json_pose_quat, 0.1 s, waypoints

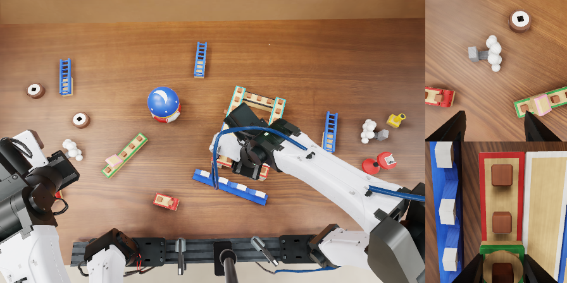R 224 -54 80, 5 16 -98, 95 -32 0, 30. L 195 377 190, 48 30 -82, 53 -85 0, 43. Camera 61 29 780, 30 -1 -95, -2 -100 0
{"right": {"position": [0.224, -0.054, 0.080], "rotation": [0.051, -0.809, -0.582, -0.071], "gripper": 0.030}, "left": {"position": [0.195, 0.377, 0.190], "rotation": [0.080, -0.918, -0.262, -0.286], "gripper": 0.043}}

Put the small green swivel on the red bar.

{"right": {"rotation": [0.049, -0.810, -0.581, -0.064], "gripper": 0.047}, "left": {"position": [0.196, 0.376, 0.190], "rotation": [0.074, -0.918, -0.262, -0.288], "gripper": 0.045}}
